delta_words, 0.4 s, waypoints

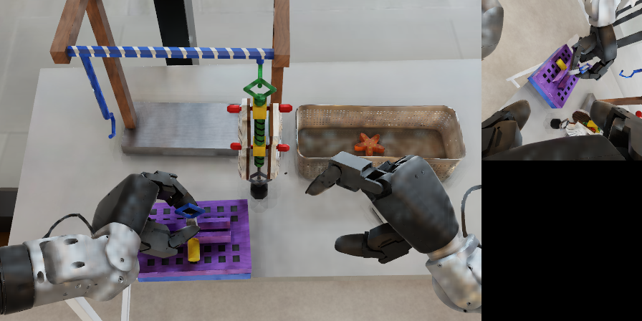R 82 519 270, -82 56 6, -46 -72 52, 61, tips -25 62 126, -23 132 118, -53 60 57. L -77 604 306, 68 72 10, -10 -4 99, 11, tips 1 74 125, 0 92 128, 42 40 58. Camera 702, -2 83 55, 100 2 0

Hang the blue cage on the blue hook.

R right 0 tipaway 0 open 6t500500500m500500500 L left 90 up 31 away 12 tipaway 1 cw 3 tipleft 1 close 11
